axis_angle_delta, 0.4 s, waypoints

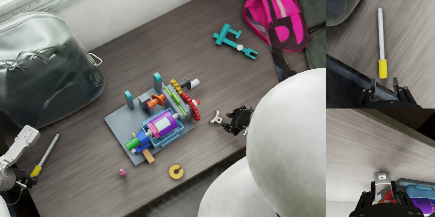R 255 -153 57, 45 24 -86, -47 88 0, 29. L 413 433 59, 14 -18 -97, -83 -55 -2, 33. Camera 52 198 1220, 27 -16 -95, -51 -86 0

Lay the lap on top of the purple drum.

right position: 0.9 0.4 -1.9; rotation: -0.21 -0.44 -0.88 0.1; gripper: 2.9
left position: 0.0 0.0 0.0; rotation: -0.10 0.51 0.86 0.1; gripper: 3.4
